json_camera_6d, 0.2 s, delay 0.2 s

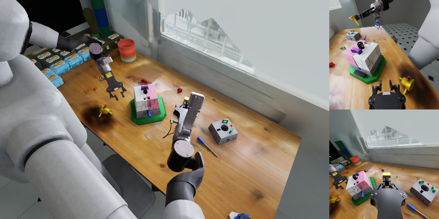R 87 -15 702, 18 -60 78, 95 30 2, 12. L -237 -70 919, 45 89 11, -81 46 -38, 29. Camera 735, 0 -62 -78
{"right": {"position": [0.087, -0.015, 0.702], "rotation": [0.244, -0.742, -0.624, 0.954, 0.300, 0.016], "gripper": 0.012}, "left": {"position": [-0.237, -0.070, 0.919], "rotation": [0.383, -0.079, -0.920, -0.807, 0.455, -0.375], "gripper": 0.029}}

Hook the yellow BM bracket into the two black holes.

{"right": {"position": [0.029, -0.038, 0.711], "rotation": [0.160, -0.700, -0.696, 0.986, 0.144, 0.083], "gripper": 0.000}, "left": {"position": [-0.237, -0.070, 0.919], "rotation": [0.383, -0.079, -0.920, -0.808, 0.455, -0.375], "gripper": 0.029}}
